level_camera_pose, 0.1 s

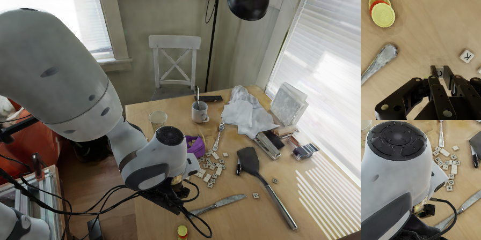R -23 682 296, 0 100 1, -90 -1 43, 17. Camera 723, 1 70 72, 100 -1 0
R494670324500600501410499543017

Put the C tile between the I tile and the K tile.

R489670325500600500402500519000
